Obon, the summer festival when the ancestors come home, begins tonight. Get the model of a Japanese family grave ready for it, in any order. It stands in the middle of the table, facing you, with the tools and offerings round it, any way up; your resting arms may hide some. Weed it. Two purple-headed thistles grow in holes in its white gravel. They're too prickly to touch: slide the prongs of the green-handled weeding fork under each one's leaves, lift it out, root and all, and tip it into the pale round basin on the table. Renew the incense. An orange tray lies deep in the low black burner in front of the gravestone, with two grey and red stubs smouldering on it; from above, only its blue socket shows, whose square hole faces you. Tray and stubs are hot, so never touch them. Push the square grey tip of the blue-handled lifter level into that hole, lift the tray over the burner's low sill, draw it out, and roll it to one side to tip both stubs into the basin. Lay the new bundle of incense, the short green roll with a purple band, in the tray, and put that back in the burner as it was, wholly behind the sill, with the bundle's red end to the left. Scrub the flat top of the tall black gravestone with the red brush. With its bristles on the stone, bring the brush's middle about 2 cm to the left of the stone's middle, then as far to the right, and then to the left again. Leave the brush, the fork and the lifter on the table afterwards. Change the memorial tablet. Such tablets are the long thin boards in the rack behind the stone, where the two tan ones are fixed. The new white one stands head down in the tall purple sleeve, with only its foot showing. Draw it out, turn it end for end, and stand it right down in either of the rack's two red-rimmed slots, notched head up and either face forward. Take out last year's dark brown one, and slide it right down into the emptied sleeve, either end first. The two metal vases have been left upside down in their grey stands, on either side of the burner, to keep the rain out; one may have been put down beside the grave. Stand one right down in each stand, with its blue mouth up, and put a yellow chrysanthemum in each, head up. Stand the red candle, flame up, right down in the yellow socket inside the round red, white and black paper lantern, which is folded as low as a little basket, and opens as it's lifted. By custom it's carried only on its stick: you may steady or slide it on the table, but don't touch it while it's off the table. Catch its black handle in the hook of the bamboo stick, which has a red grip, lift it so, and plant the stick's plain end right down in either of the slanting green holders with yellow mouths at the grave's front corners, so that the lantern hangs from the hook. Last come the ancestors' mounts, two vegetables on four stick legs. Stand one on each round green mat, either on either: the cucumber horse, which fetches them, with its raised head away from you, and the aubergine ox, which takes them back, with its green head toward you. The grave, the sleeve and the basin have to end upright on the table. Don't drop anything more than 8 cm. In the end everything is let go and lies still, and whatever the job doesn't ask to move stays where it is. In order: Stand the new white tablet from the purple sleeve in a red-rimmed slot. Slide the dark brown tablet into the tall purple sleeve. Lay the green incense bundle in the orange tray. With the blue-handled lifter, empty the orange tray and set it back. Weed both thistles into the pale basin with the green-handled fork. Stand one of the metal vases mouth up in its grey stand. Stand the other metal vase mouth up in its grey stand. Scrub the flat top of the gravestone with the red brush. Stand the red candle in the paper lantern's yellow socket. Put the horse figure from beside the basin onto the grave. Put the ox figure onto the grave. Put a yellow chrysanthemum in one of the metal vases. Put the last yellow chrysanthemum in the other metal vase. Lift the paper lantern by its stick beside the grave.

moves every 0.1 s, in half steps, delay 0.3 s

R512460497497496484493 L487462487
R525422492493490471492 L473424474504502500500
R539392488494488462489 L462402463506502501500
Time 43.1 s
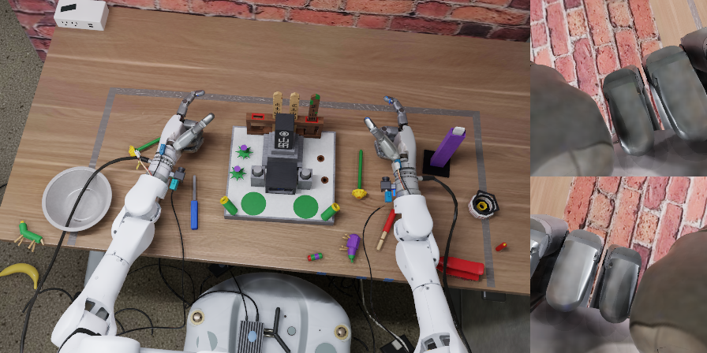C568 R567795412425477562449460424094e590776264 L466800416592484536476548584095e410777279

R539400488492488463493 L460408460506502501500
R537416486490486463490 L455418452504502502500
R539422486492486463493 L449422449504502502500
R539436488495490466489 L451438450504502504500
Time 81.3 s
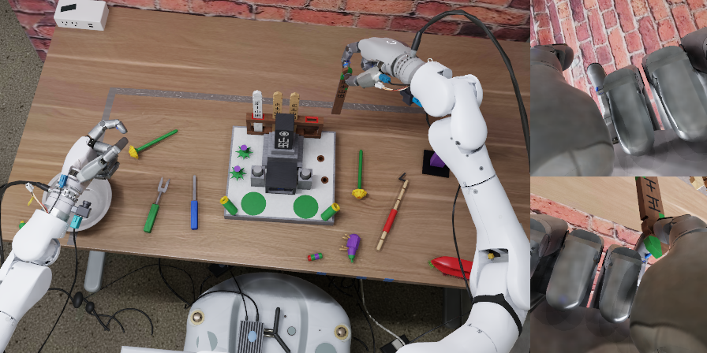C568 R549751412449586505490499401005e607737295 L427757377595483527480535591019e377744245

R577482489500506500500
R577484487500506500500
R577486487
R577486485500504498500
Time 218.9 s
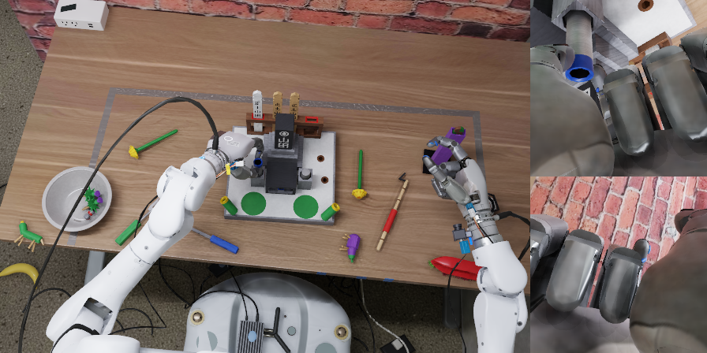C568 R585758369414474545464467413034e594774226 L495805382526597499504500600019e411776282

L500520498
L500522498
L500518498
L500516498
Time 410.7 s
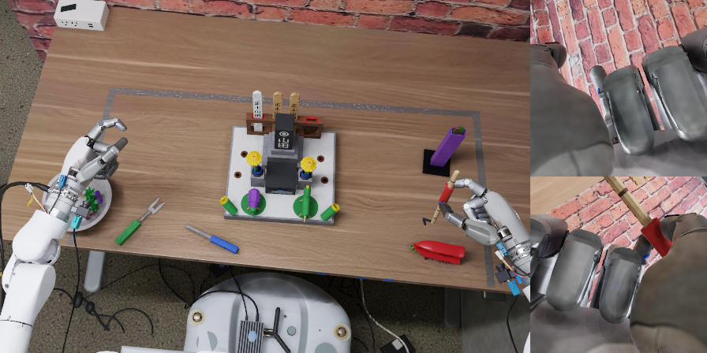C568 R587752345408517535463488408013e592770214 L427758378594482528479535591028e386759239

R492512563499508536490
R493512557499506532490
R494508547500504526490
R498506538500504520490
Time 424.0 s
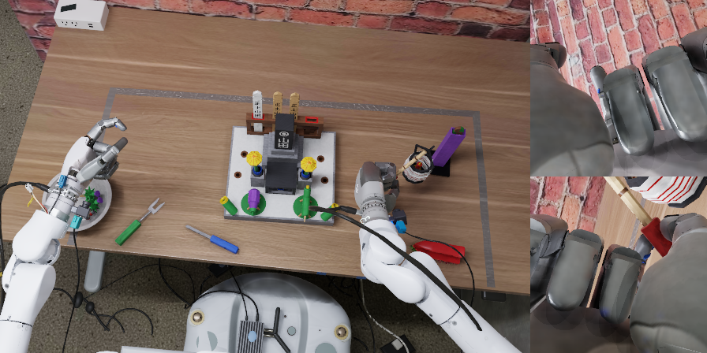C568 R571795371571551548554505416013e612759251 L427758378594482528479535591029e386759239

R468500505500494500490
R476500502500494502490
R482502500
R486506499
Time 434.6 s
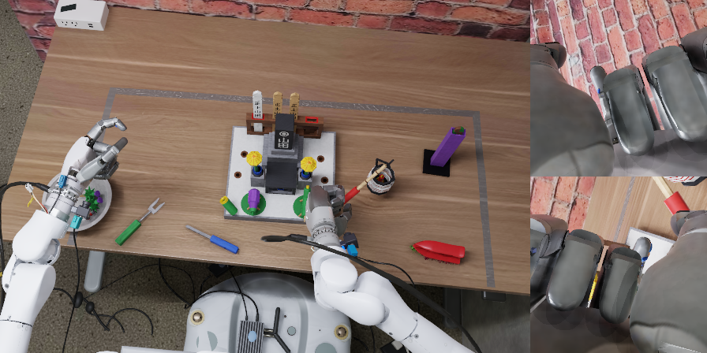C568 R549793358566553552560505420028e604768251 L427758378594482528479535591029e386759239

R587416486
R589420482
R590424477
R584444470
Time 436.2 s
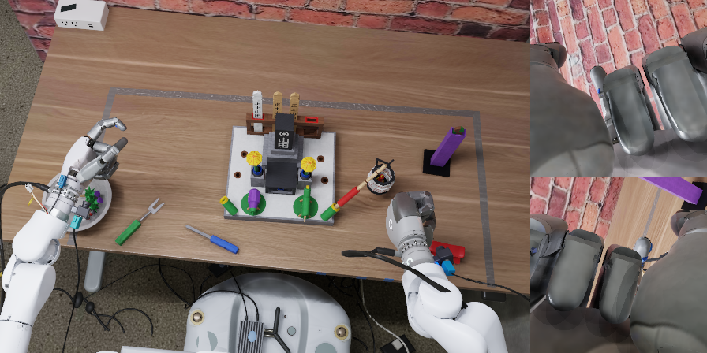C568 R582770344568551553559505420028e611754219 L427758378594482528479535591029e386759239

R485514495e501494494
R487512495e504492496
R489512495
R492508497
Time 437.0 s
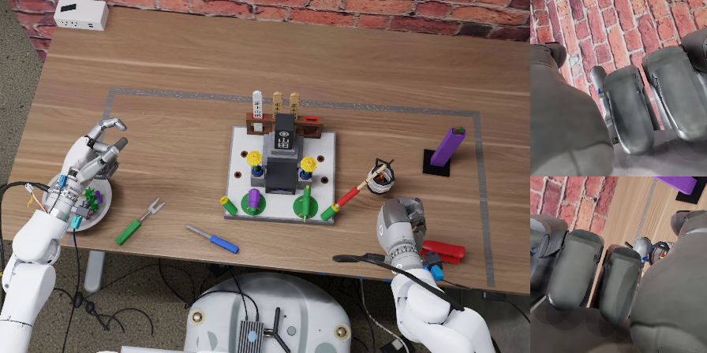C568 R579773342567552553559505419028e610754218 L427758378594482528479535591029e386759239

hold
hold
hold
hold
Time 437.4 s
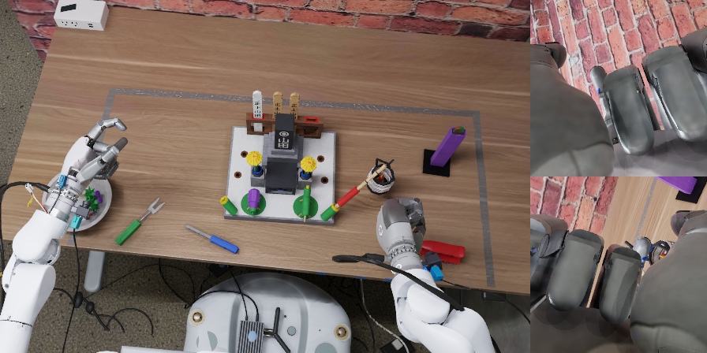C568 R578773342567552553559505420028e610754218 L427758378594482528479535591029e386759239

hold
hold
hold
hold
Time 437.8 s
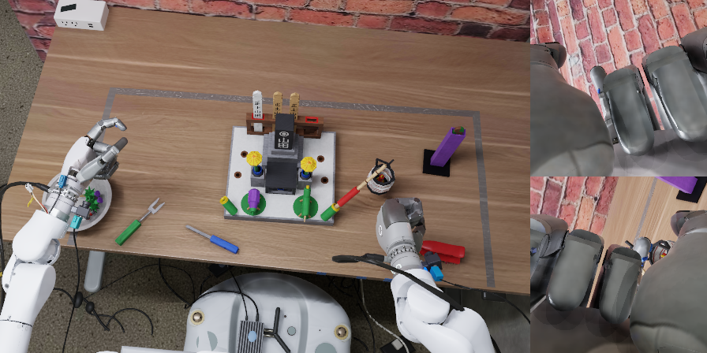C568 R578773342567552553559505420028e610754218 L427758378594482528479535591029e386759239

hold
hold
hold
hold
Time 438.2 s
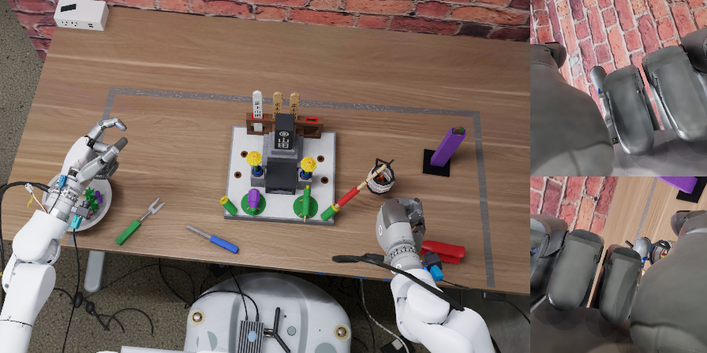C568 R578773342567552553559505420028e610754218 L427758378594482528479535591029e386759239

done
